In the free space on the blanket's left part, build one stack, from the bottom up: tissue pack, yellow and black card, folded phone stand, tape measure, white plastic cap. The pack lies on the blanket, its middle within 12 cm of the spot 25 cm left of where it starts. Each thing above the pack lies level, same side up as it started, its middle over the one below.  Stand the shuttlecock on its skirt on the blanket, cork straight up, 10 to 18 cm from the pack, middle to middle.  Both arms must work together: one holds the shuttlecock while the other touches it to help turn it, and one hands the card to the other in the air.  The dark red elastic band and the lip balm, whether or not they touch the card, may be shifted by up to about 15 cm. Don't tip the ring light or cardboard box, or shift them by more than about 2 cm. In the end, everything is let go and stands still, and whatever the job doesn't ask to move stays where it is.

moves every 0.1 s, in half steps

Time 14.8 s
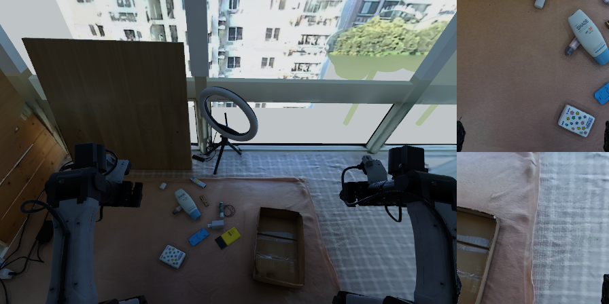C547 R603648345496588547600502506094 L428649341497590544600502502094

L509516496498490499488
L517530489495482497488
L532556478492464494494
L540564471494448495500
L548578464495430493500
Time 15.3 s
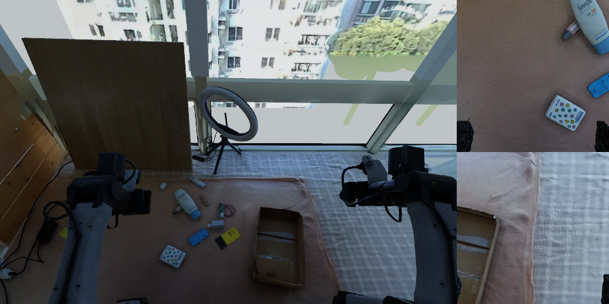C547 R603648345496588547600502506094 L435660337496594535599499514083

L548588464495414493500
L548600464493404492500
L547606466493396492500
L547608466495394493500
L546610468495392493500
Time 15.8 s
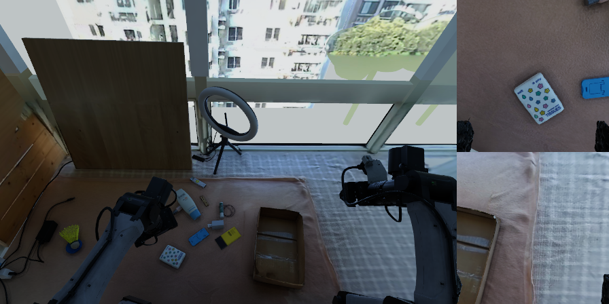C547 R603648345496588547600502506094 L449683327487597518581500559083

L541604474494400495500
L535600476493406496500
L527578483496424498500
L522562484496438498500
L510534489498458499500
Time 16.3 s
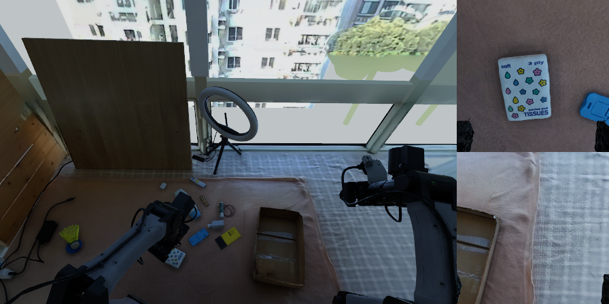C547 R603648345496588547600502506094 L457700324485599507547501588083

L503518490498472499500
L499510488497484501500
L497508485495490502500
L496508482494494503500
L494508481494496503500
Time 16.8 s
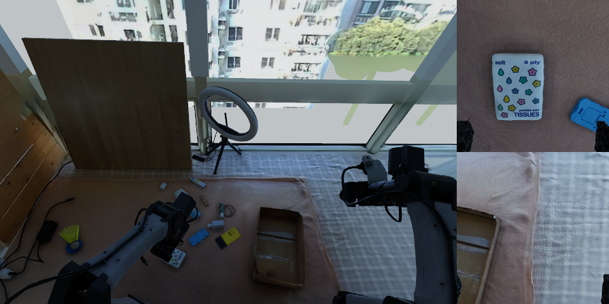C547 R603648345496588547600502506094 L458701324485599508539499592083

L496508482494498503500
L494504486494500503500
L497502489
L496500491
L496500491
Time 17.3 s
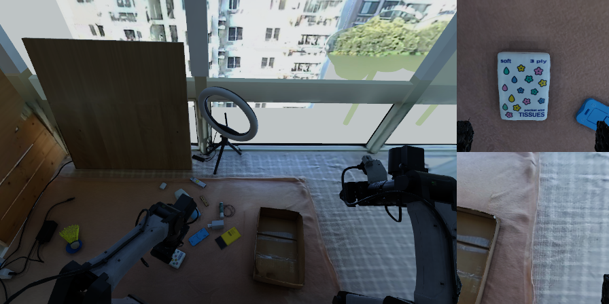C547 R603648345496588547600502506094 L458702323485599507539500592083

L497500494
L497500496
hold
hold
hold
